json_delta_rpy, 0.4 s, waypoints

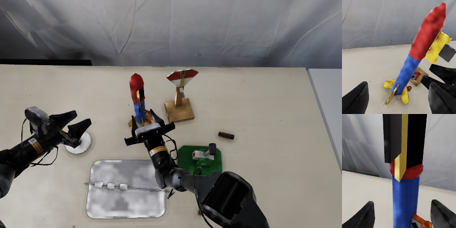R 406 48 159, 93 36 -8, 37 -93 2, 57. L 357 228 235, 72 -65 -26, -57 -76 33, 60. Camera -4 -3 926, 48 -5 -88, -2 -100 4

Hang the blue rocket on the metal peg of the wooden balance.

{"right": {"position": {"x": 54.2, "y": 15.5, "z": -6.6}, "rotation": {"roll": 2.1, "pitch": -0.9, "yaw": -1.2}, "grip": 0.59}, "left": {"position": {"x": -0.2, "y": -0.1, "z": -0.2}, "rotation": {"roll": 0.0, "pitch": -0.1, "yaw": -0.1}}}
